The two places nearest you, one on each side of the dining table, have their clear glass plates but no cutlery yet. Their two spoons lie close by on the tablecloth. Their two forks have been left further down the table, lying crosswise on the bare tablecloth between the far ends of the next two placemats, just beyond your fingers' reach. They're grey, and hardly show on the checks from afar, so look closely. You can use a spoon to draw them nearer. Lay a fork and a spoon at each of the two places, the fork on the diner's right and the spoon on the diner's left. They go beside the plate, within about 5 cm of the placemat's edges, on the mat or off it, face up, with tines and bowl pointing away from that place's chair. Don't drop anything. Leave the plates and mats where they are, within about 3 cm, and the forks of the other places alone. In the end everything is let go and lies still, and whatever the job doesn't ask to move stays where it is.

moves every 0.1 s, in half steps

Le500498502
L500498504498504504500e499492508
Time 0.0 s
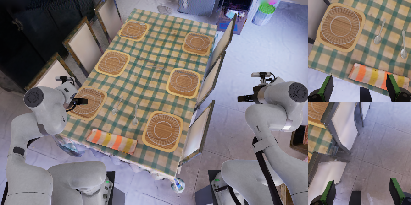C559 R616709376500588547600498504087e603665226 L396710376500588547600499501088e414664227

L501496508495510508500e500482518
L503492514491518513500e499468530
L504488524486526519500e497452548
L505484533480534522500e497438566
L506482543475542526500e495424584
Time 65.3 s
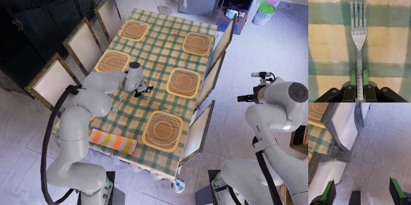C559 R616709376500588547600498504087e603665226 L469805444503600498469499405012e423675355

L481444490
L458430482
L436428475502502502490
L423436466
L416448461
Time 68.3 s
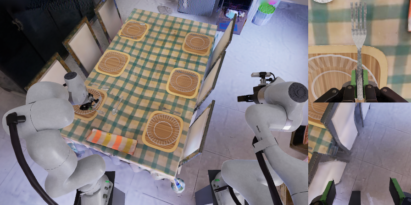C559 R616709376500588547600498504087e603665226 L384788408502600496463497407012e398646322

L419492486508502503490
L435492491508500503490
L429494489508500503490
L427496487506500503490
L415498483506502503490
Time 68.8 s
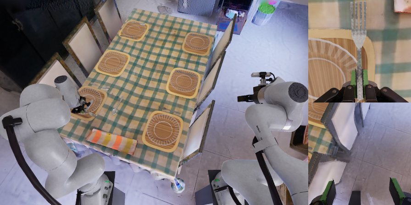C559 R616709376500588547600498504087e603665226 L371789403502600496463497407012e395646321

L435496491506502503490
L431504491508502503490
L429510491508502505490
L417518487506502505490
L434514495506500503490
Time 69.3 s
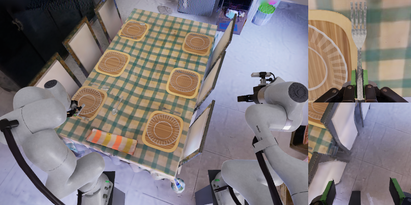C559 R616709376500588547600498504087e603665226 L359790397502600497462498408012e392646319

L440528500
L449536505
L453542507
L455542509504502502490
L462532514
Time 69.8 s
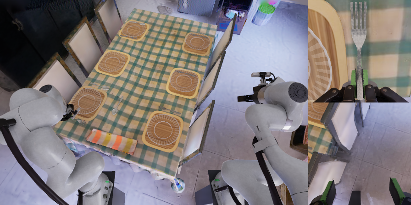C559 R616709376500588547600498504087e603665226 L352796393502600498462499407012e388648321

L470528519
L475526524504502504490
L477524526504502504490
L477522528504502504490
L475520528503502506490
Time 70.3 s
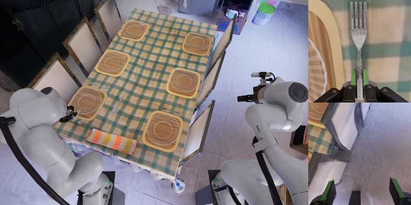C559 R616709376500588547600498504087e603665226 L351799393503600498462499407012e386650323

L475520528503502506490
L475518528503502506490
L475518528503502506490
L475518528503502506490
L475518528501502506490
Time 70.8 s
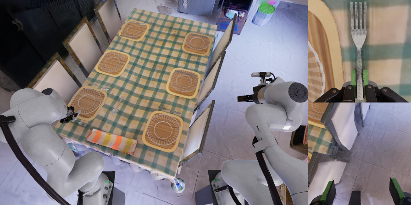C559 R616709376500588547600498504087e603665226 L351802393503600498462500407012e385651324

L477514526501502506490
L477512528501502506490
L477508528503502506490
L477506528503502506490
L477506528503502506490
L477506526503502506490
L477506526501502506490
L477506526501502506490
L477506526501502506490
L477506526501502506490
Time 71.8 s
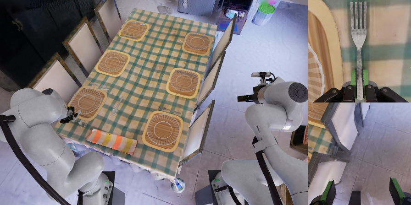C559 R616709376500588547600498504087e603665226 L351802393503600498462500407012e384652325

L477506526501502506490
L482508522501502506490
L488508517
L495506510
L499502506
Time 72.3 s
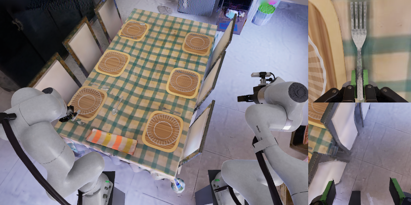C559 R616709376500588547600498504087e603665226 L348804396501600499461499408012e383653327

hold
hold
hold
L500498500500498502514
L500498500500498500514
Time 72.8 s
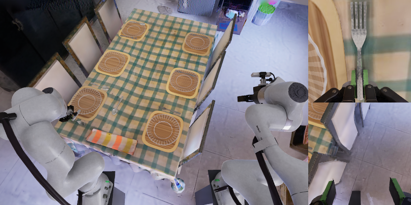C559 R616709376500588547600498504087e603665226 L348804396501600499461499408012e383653327

L500498500500498500514
L500498500500500500506
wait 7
L502466498
L502434498
L522418504500476500500
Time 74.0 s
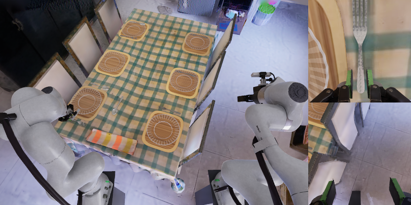C559 R616709376500588547600498504087e603665226 L347801397500600499462499407026e385652326

L543410508500454500500
L582420520500436498509
L612436526500428496509
L636454530500426496516
L647466533500426496508
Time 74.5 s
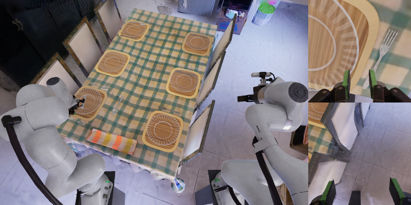C559 R616709376500588547600498504087e603665226 L362789405498600499502499400038e393647322

L651474534500428496514
L651478534501430494508
L649482535501432494511
L647484539501434494505
L646488543501434494500
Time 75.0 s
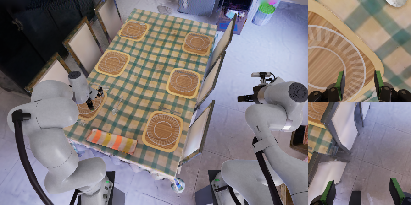C559 R616709376500588547600498504087e603665226 L390787414498600501544501410053e402647325

L648492549499434494500
L648502551499432494500
L645512555497430494500
L637524554497428494500
L629530553497424494500
